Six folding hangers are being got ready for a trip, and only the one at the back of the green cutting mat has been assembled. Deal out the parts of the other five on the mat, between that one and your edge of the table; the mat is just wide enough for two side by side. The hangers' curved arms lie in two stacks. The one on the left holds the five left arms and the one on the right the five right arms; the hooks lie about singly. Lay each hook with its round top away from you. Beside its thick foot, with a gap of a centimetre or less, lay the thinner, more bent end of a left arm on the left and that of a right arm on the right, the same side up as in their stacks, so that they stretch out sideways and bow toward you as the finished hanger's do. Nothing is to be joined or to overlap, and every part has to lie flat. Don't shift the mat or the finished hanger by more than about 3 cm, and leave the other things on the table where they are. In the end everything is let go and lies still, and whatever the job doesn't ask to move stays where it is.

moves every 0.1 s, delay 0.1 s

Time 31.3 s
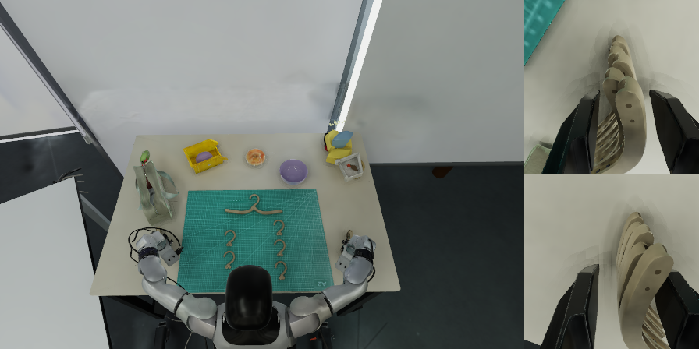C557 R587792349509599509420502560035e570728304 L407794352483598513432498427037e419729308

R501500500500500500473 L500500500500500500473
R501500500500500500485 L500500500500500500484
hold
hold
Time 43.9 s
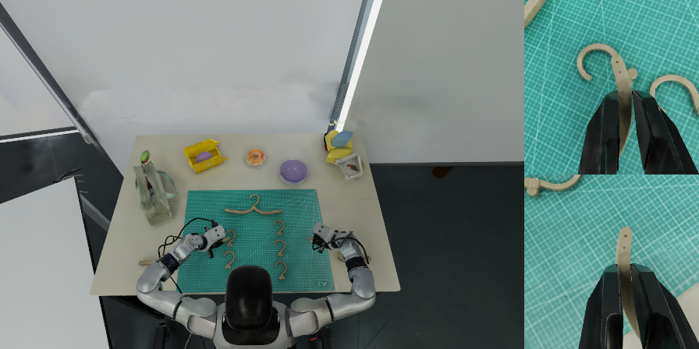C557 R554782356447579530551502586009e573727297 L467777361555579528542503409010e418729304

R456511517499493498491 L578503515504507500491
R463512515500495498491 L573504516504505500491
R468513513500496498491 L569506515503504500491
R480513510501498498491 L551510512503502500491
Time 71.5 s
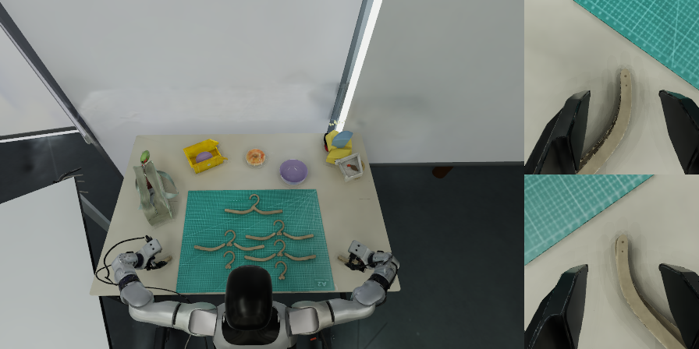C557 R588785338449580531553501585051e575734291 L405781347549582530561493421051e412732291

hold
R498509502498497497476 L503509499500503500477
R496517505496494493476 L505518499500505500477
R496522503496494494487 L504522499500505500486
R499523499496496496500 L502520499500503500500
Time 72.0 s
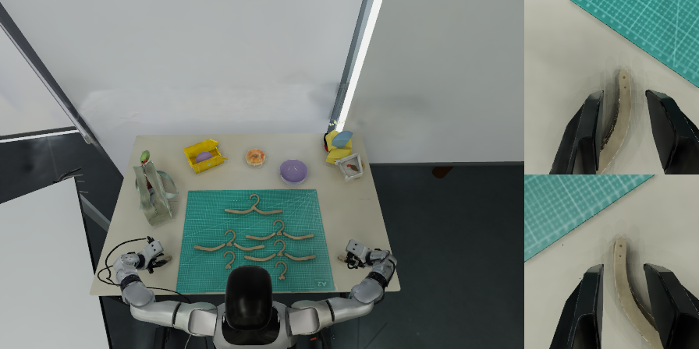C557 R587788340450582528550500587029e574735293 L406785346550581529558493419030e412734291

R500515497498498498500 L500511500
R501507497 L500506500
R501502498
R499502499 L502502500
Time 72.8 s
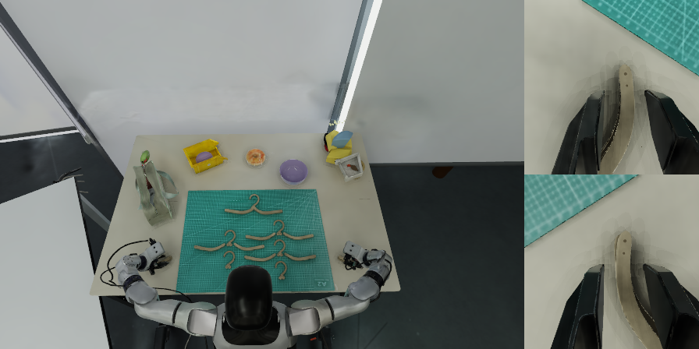C557 R587792340452584525548501588028e573738295 L406789346551581528557493418029e413738293

hold
hold
R500500500500501500471 L499500500500500500471
R500500500500501500471 L499500500500500500471
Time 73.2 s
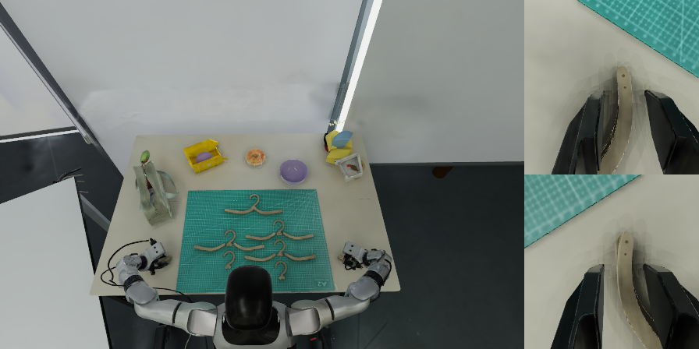C557 R587792340452584525547501588021e573738295 L406789346551581528557493418023e413738293

R500500500500500500485 L499499500500500500484
R500499500500500500491 L501499500500500500492
R497490500500499500491 L501494500500500500492
R493481500500498500491 L500490500500500500492
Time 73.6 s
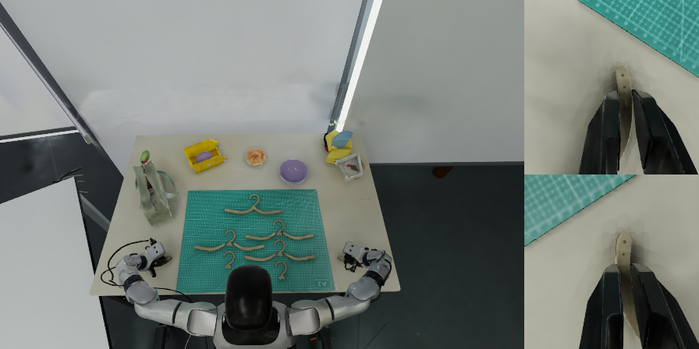C557 R587792340452584525548501588009e573737294 L407789346551581528556493418010e413737293

R473482498500493501491 L503486499
R453489497501488502491 L510486499
R433494495501485502491 L521487498502500499492
R424496495501485502491 L531490499502501498492
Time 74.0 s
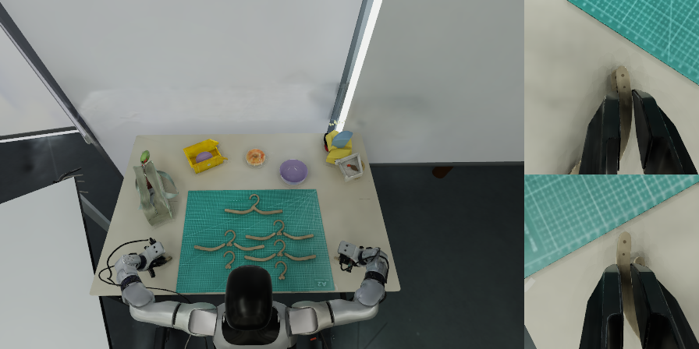C557 R578787338451585520540501592009e576729289 L407785345549583527556493418010e412732290

R421498493501490502491 L541492497502503498492
R421500491500494502491 L546494497502503497492
R422498491500497501491 L548496495501503497492
R422497492 L549497494501503497492
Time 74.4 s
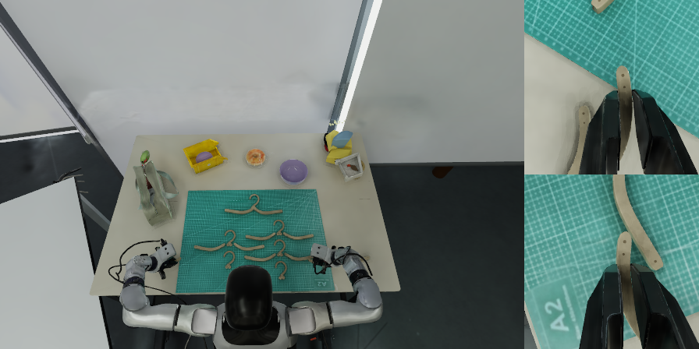C557 R552787337448584515530502595009e576723287 L420783343550582526553494416010e412722285

R423498490 L548498492500503498492
R426499489 L547498491500503499492
R429500487 L547498491499503499492
R431500487499499497491 L547496492500504499492
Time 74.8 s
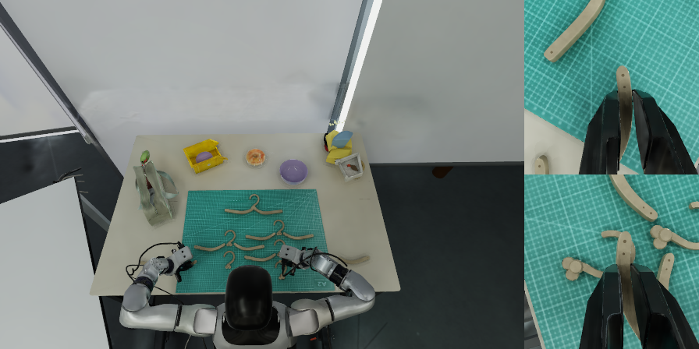C557 R523786336445582515528501596009e572732297 L436782339552582524550493414010e413716284

R434501486499503496491 L545497493500504499492
R436501488499507496491 L542498493500503499492
R441501489499511497491 L536502495
R445502492499514497491 L532504495
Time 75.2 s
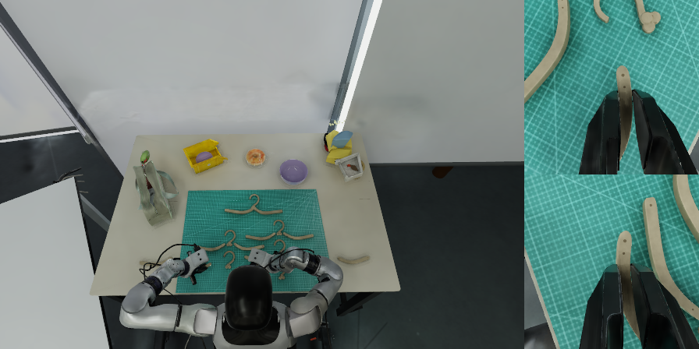C557 R497785333447583518533501594009e555746314 L450782337553582522547494412010e413716284

R460509494499512498491e468486521 L521507498
R472515498499510499491 L514508500
R484512496498505500491 L507506501
R491502500 L504502501
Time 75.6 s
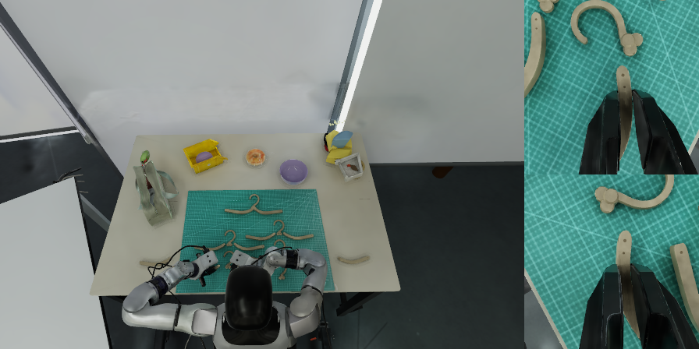C557 R485789331452585523545501589009e544744322 L457784336554582521547492412010e412721286

R496498501 L502499501
R495496500 L502499501
R495496500 L503499501
R494495500 L503499501
R495496500 L502499501
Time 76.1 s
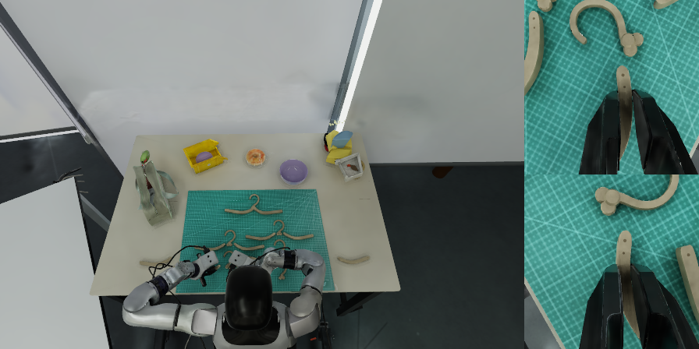C557 R484790331453585523546501589009e542745322 L457785336553582521547492412010e412722286

R496496500 L502499500
R498497501
R499498500
hold
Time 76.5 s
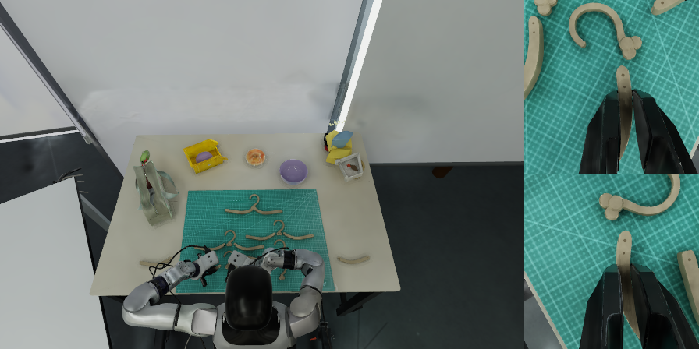C557 R483789331452585524545501589009e542745322 L458785336554582522546493412010e412722286

hold
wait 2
R498504501 L501505500
R497509502 L502510501
R496513503 L503514502
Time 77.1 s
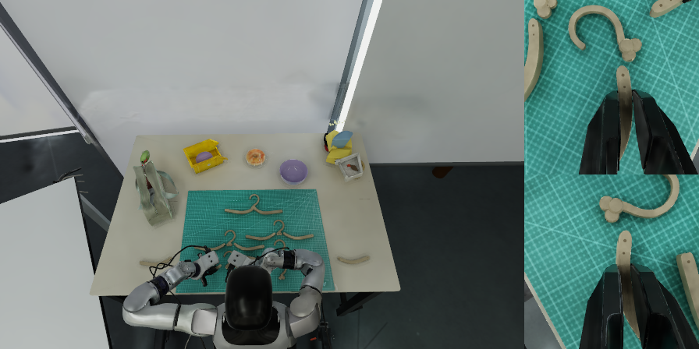C557 R483789331451584524545500589009e542745322 L458785336555581522546493411010e412723287

R497515502 L501516501
R497513501 L501513501
R498511501 L500509501
R500507500e497509496 L499505501
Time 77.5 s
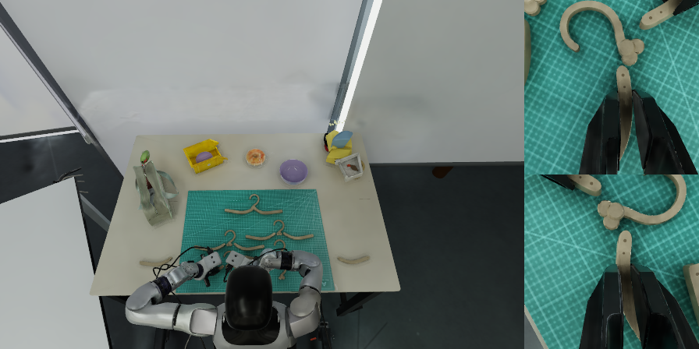C557 R481793332451584525545500589009e540747321 L460789337555581522546492412010e411728288

R501505499e498508496 L499503500
R501502499
R501501501
R501502499
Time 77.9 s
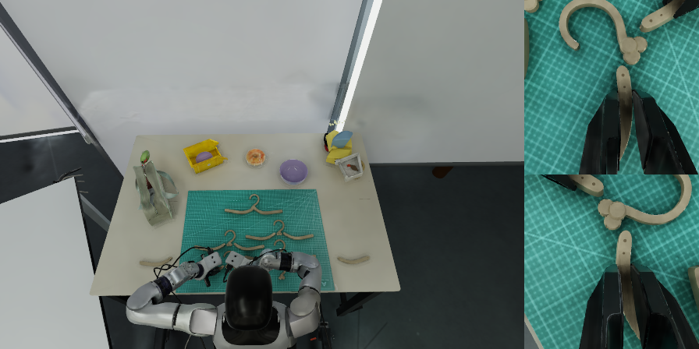C557 R481794332451584524545500589009e539749321 L460790337554581522546493412010e411729288

R501502499
R501502499
hold
hold
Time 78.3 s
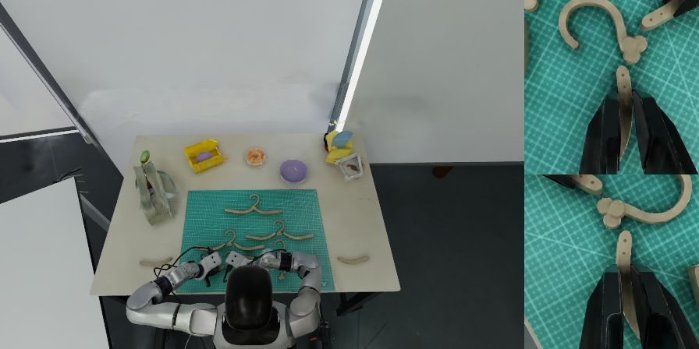C557 R481794332452584524545500589009e539749321 L460790337554582522546493412010e411729288

hold
hold
R500500500500501500540 L500500500500500500540
R500500500500501500540 L500500500500500500540
R503490500500500500534 L500494500500500500535
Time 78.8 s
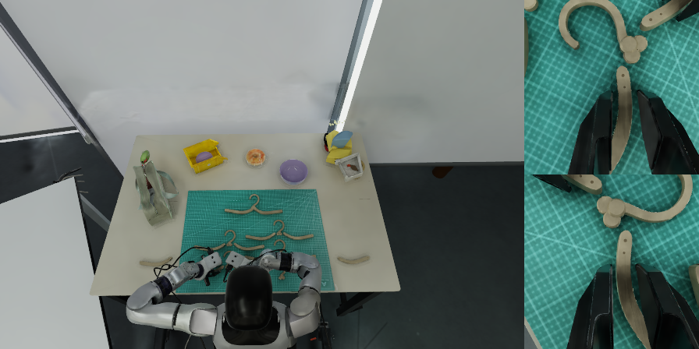C557 R481794332452584524546500589028e540749321 L460790337554582521546493412027e411728288

R506480500500500500514 L500489500500500500515
R526480501 L495484500
R543486501 L491482501
R561492503499499500500 L480485503500499499500
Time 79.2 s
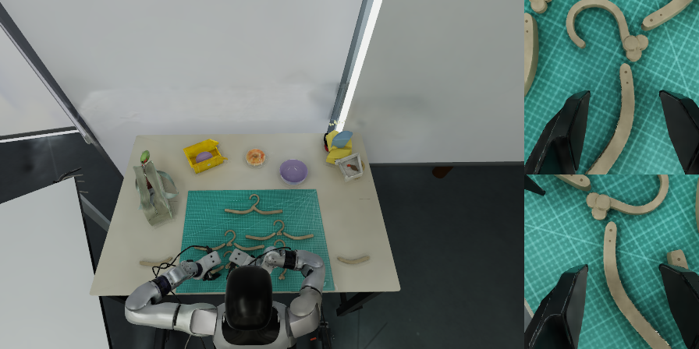C557 R487790333453585525547500588051e545746320 L458787337552582522546494411052e411725287

R564494502499497500500 L471489504500498498500
R569495505501497499500 L462492505500497498500
R568495507502497499500 L458493506501497498500
R570494509503497499500e540471447 L455494506500496499500
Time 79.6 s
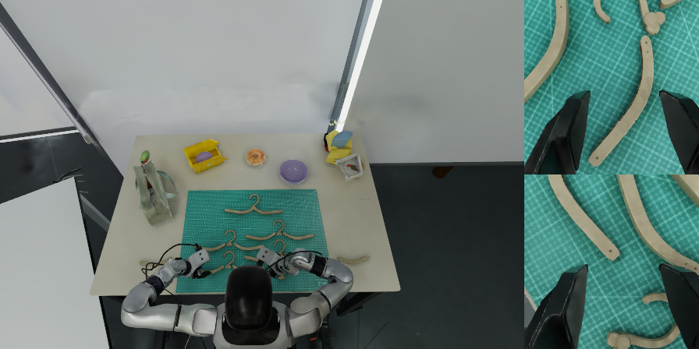C557 R512789333454586522548503588051e565739308 L448784338553582522548493412052e412719285

R568493512503497500500e530465449 L453495506501496500500
R569492513504496500500 L451496506500496500500
R569492515504496500500 L450498505500496500500
R571494514504497499500 L449499505500496500500
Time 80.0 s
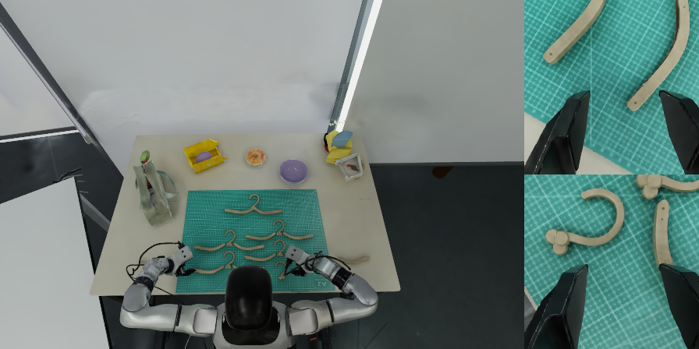C557 R538789334455587520547504588051e575728291 L432782340553581524550493414052e412718285

R572495514503497499500 L449501504500496501500
R576495512503498498500 L449501504500496502500
R579497510 L451500504501496502500
R578498507501500497500 L456499503501497502500
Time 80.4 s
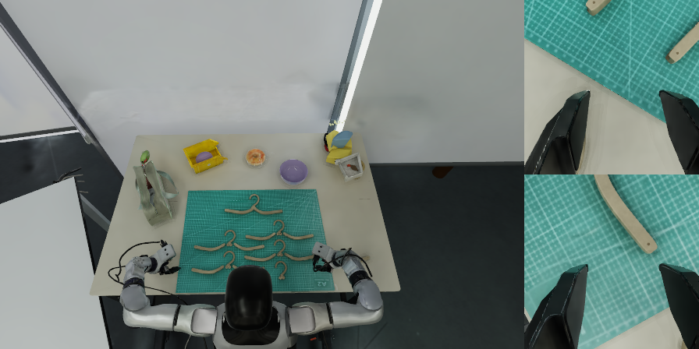C557 R562788337454586520544502590051e576723286 L417784342553581526553492416052e411726286

R574499505500501497500 L461497503501497502500
R562498502499501496500 L469497501500497502500
R551499498498502496500 L474498499499497502500
R533500494498502496500 L483498498
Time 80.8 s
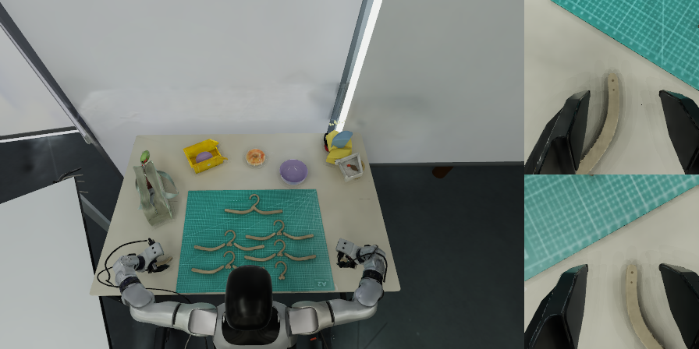C557 R582788341453586521542501591051e575732290 L406784344553580527555492417052e412734291

R520501492498502497500 L489498497
R511499493498501497500 L493497496
R507499496 L496498499
R505498498 L496498499
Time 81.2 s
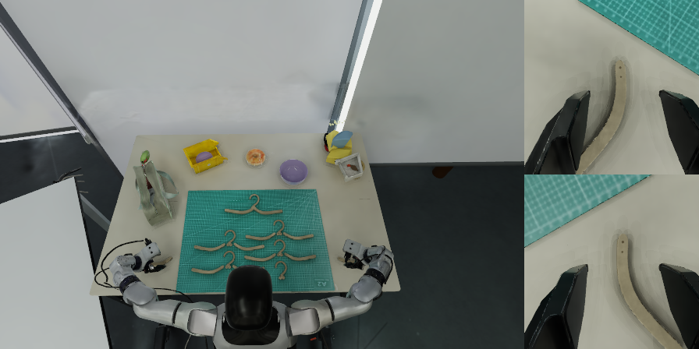C557 R587788339455587520542502591051e574735294 L404784344552581527555492417052e413736293

R505498498 L496498499
R504499499 L497498499
R503499500 L498498500
L498499500
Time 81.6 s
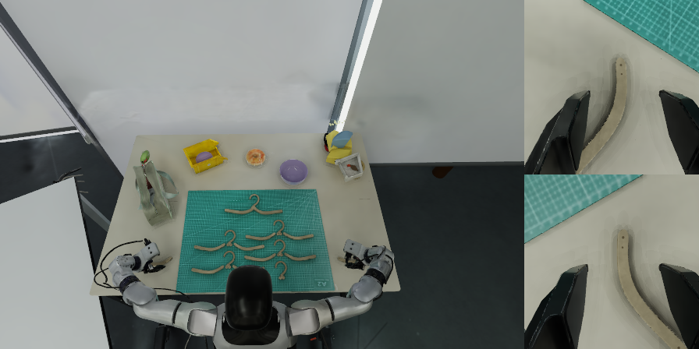C557 R588787339456588520543502590051e574735294 L403784344551581527556492417052e413736293

hold
hold
hold
hold
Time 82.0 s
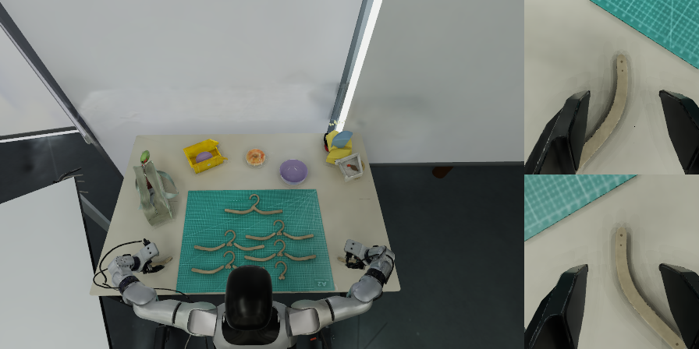C557 R589787339456588520543501590051e574735294 L403784344551582527556493418052e413736293

R495508502500499500476 L507507505501503500477
R490516504500498500476 L512516508501506500477
R491520503500498500486 L510522506500506500486
R496521500 L504524500498504501500
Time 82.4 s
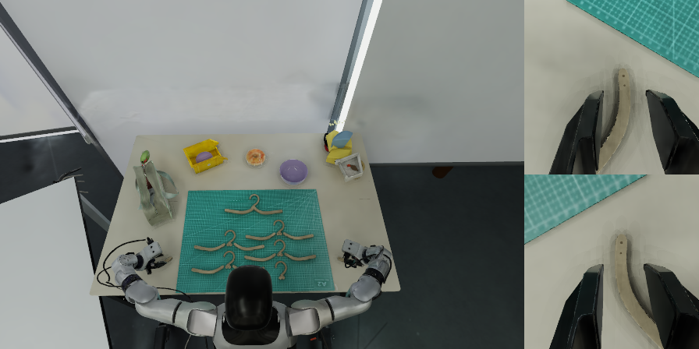C557 R587790340455587519542501591028e573736295 L406786346553580527553494415030e414738295

R500513499 L498516496497501502500
R502506499 L496508494497500502500
R502501500 L497503495
L500503497
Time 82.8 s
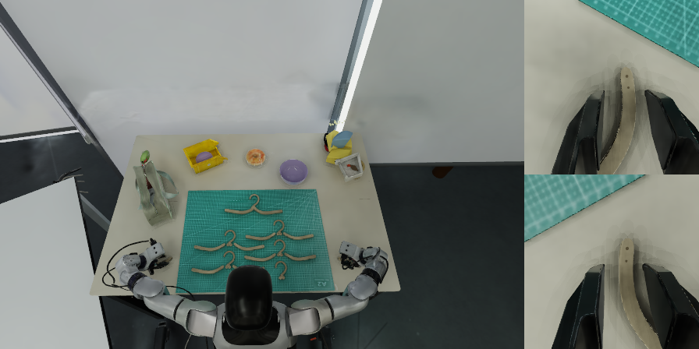C557 R586794340455588519541502591028e572739296 L406790346553581526552494415030e417743300

L501503499
L501503499
L501502498
L500501498e498499497
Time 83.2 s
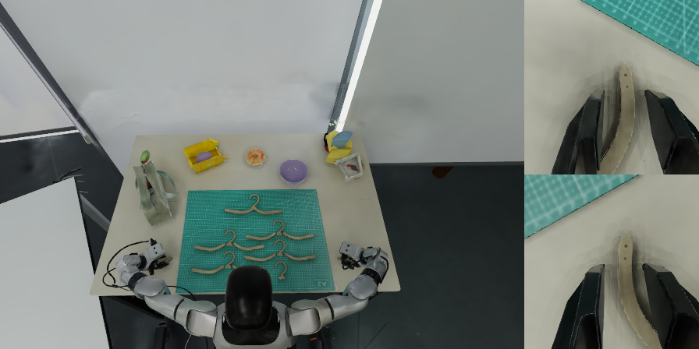C557 R586794340456588519541502591028e572739296 L406791346553581526552493415030e418743300

hold
hold
hold
hold
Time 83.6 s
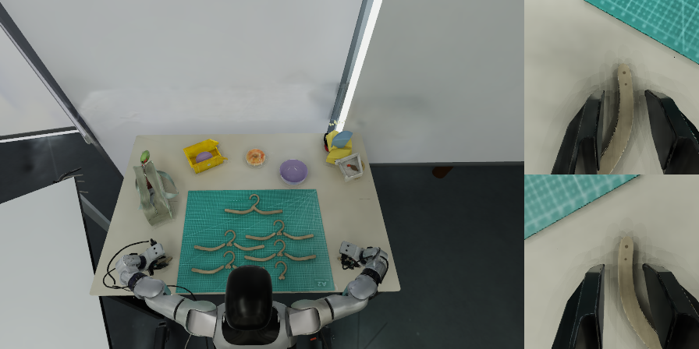C557 R586795340456588519541502591028e572739296 L406791346552581525551493415030e417743300

hold
R500499500500500500472 L500500500500500500471
R500499500500500500472 L500500500500500500471
R500499500500500500486 L500500500500500500484
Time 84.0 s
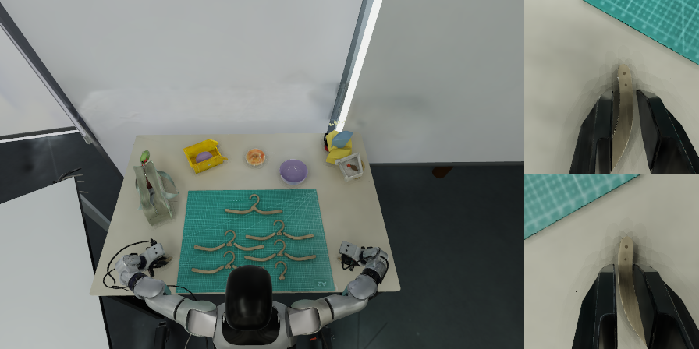C557 R586794340456588519541502591011e572739296 L406791346552581525552493415013e417743300

R501499500500500500492 L500500500500500500492
R501494500500500500492 L503491499500500500492
R500489500500500500492 L506482499500500500492
R494486497 L531479498
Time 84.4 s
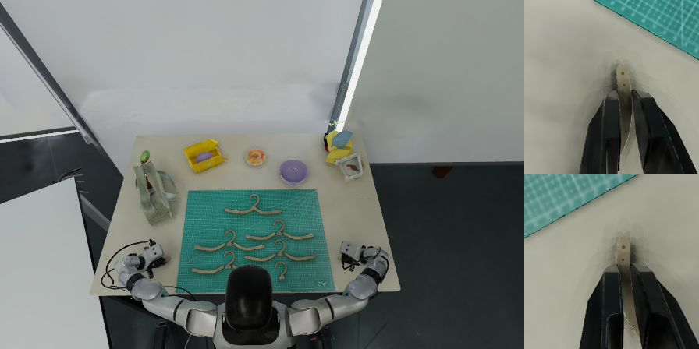C557 R587793340456588519541501591009e573738296 L405790344551583524552492415010e416740297

R487486496 L554480503504502497492
R475488493501501501492 L571483497503503497492
R465491492 L582486499504503495492
R456493489502501503492 L582488495503502496492
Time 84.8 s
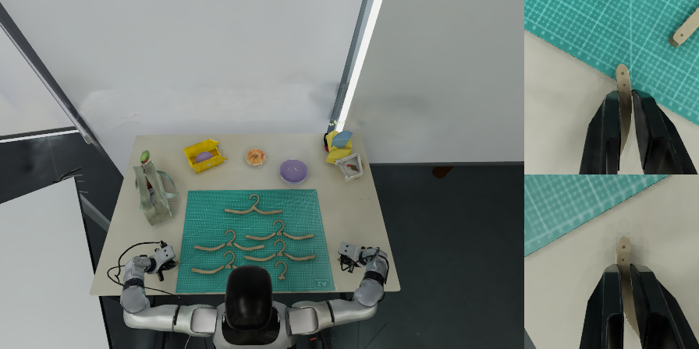C557 R583789337458589518542502591009e575730289 L420785341550584522550493414010e411725285

R451494489502502503492 L581489492503502497492
R450494487502502503492 L579490489502502498492
R449495486501502503492 L578491487501503498492
R449496485501503503492 L576493487500503499492
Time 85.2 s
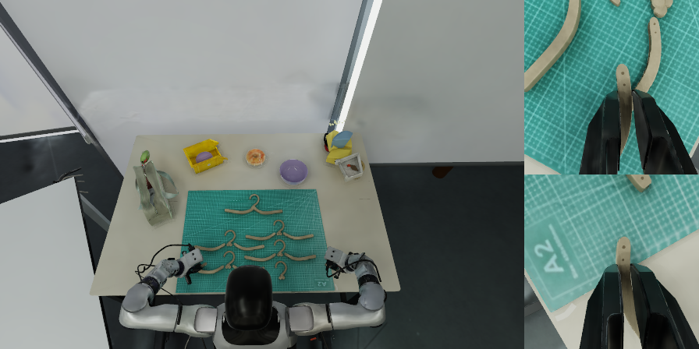C557 R569787332458589520544501590009e575717283 L447782337553582523548493412010e413717285

R451498483500503502492 L575496486500503500492
R453499480499503502492 L572499483499503502492
R453499479499503502492 L567502480498503504492
R456500479499503501492 L564506475496504505492
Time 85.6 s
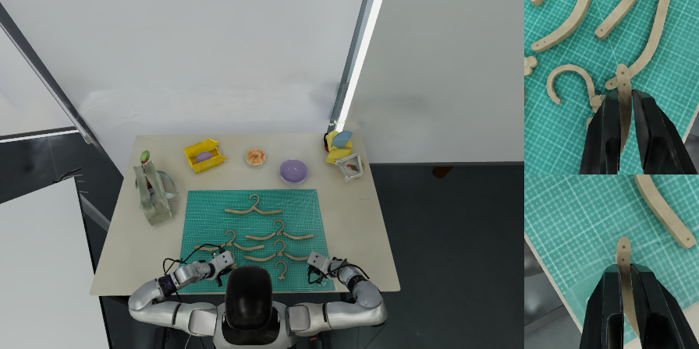C557 R553786327458588523547500588009e572709283 L476778335557578525545495411010e414733294

R457500481 L563509472495504505492
R464502485 L559510476495502504492
R469505487 L556510480496501503492
R480508492 L538516488497498503492
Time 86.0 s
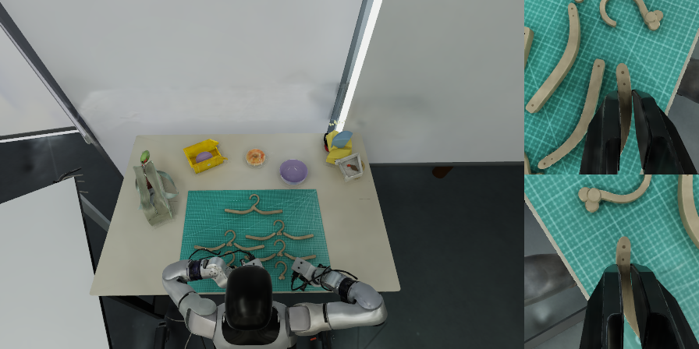C557 R539786322458587524549500587009e573711283 L500779328557580521540495409010e430745315

R488510496 L526521491496498502492e532498518
R496507498 L512514497497498501492e515503506
R499504498 L507504502
L504497502
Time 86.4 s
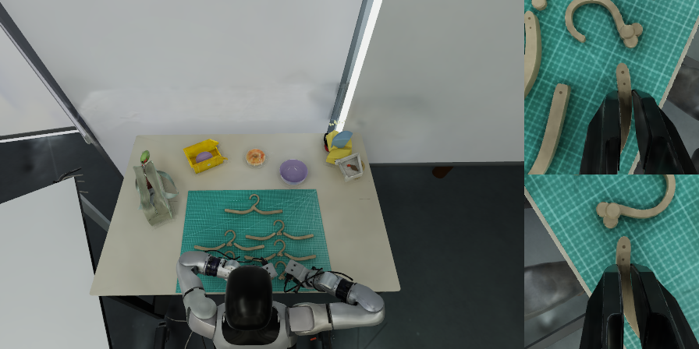C557 R535789320458588523550501587009e576719284 L508786325553583518542492410010e440742323

L505496501
L505495501
L505495501
L504496501
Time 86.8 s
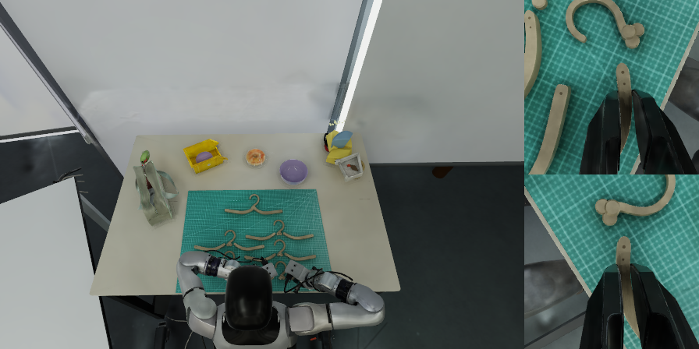C557 R535789320458588523550501587009e576719284 L508786325553583518542492410010e441742323

L503496501
L502497501
L501498500
hold
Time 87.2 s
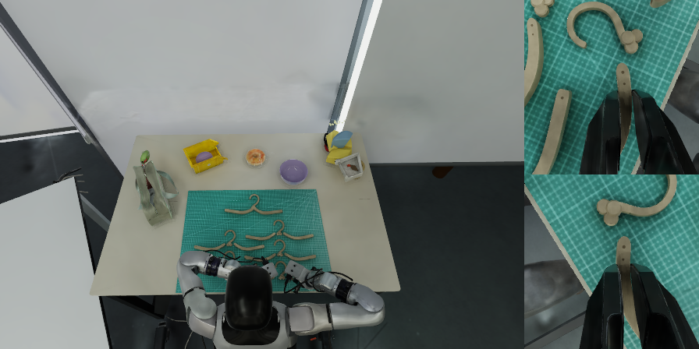C557 R535789320458588523549501587009e576720284 L509785325554582519542493409010e441742323

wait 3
R499504501500501500492 L502505500
R498509502 L504509501
R498512502499502500492 L505514502
R500513502 L504516501500498501492
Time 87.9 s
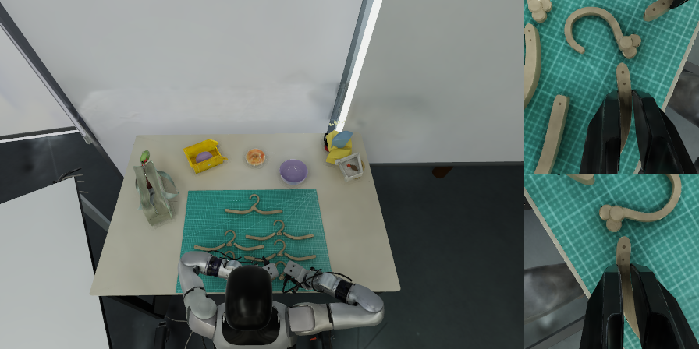C557 R533790320457587523550501587009e576723284 L511786325555581519541493409010e442743323

R500510502 L504514501
R500508502 L503511501
R501505501 L500507502
R501503501 L499505500
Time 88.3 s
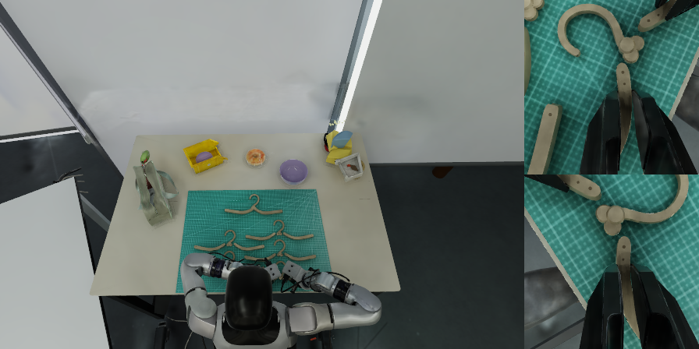C557 R532794321457587523551502586009e576728285 L512789326555581520543494410010e444746323

L498503499
L498503499
L498503498
L498503498
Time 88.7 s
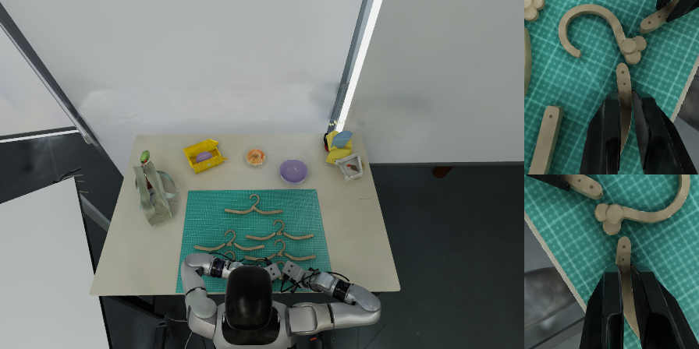C557 R533794321458588523551502586009e576729285 L512789326555581520543494410010e444746323

L499503499
hold
hold
hold
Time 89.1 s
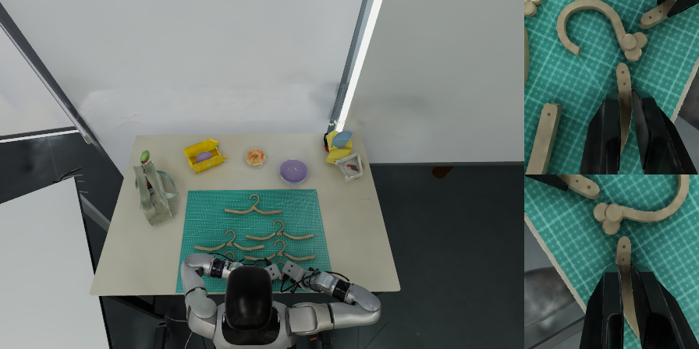C557 R533794321458588523551502586009e576729286 L512790326554582520543494410010e444746322

hold
R500500499500500500540 L500500499500501500540
R500499500500500500540 L500500499500501500540
R500492500500500500534 L497489501500500500535
R500486500500500500514 L494478503500500500515
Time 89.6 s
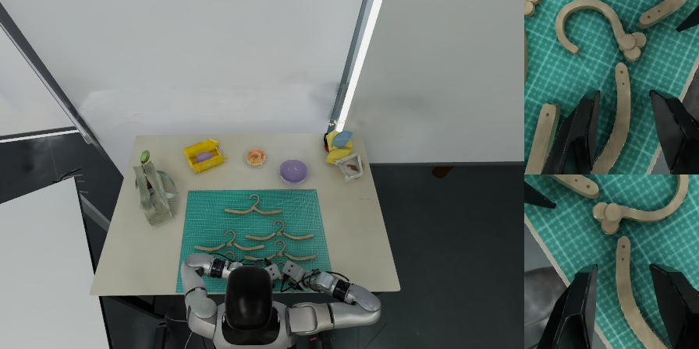C557 R533794321458588523551501586043e576728286 L512790326554582520543494410043e443745322

R503478508501501502500 L476470513500498499500
R504474517502501504500 L460470522500496497500
R509471531504503506500 L446472530501494496500
R511471540505504508500 L447471531502496494500
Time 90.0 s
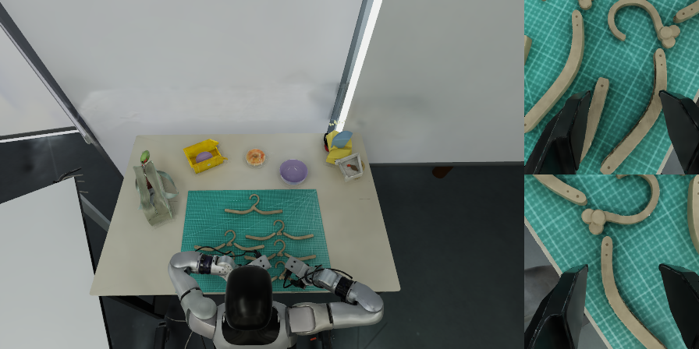C557 R535787325458587525552501586051e576722285 L500782333553581524548494412051e432737319

R515471546506506509500 L445472535504495494500
R516471547507506510500 L444473536504494494500
R518472547508507509500 L443473538505492494500
R518472547508507509500 L443471541506491493500
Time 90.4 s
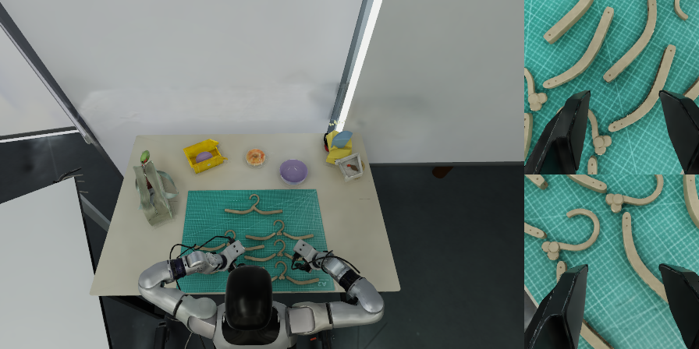C557 R540779338451581532557502582051e575720286 L479773344556578529555492417051e417726303

R519471547508507509500 L441471542507491493500
R521472547508508508500 L439471542507491494500
R523473545507508507500 L437471543507491495500
R523474544506507506500 L435471543506491496500
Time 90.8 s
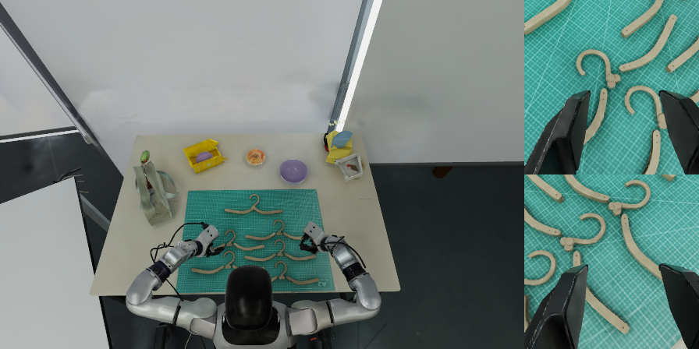C557 R545770354444571543562501578051e575725290 L458765357559571539562491422051e413720293

R521477538505506505500 L435472541506491497500
R520481533504505504500 L437472539506491497500
R516486525503504502500 L449476531505493498500
R513488520502503501500 L459481524503495499500
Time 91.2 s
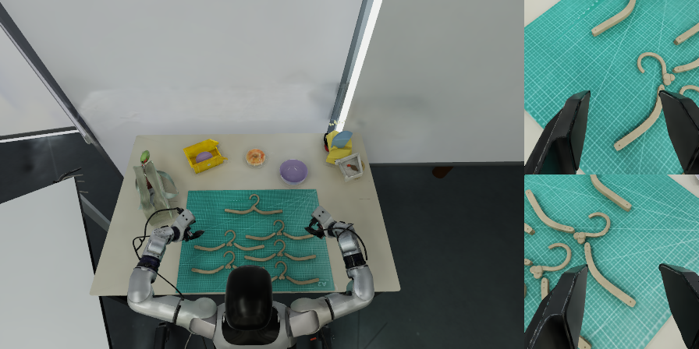C557 R550763367443565550567502575051e573728298 L439757370558567546568491427051e414720295

R508491511 L475487513502497500500
R505494506 L486492506502497500500
R502495502 L493494502
R500493502 L496494502
